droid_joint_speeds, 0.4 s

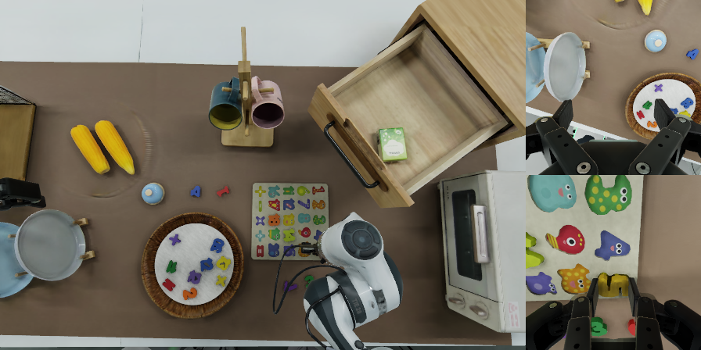R joints 16 1 8 -140 8 131 24, 386 -182 22, -17 1 -98, -5 -100 0, 36. L joints 1 -5 -2 -94 1 82 -19, 489 418 355, -10 1 -100, 35 -94 -4, 87. Camera 481 -15 859, 15 0 -99, 1 -100 0

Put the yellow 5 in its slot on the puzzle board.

[0.00, 0.00, 0.00, 0.00, -0.01, 0.00, 0.04, 0.41, 0.00, 0.00, 0.00, 0.00, 0.00, 0.00, 0.00, 0.00]
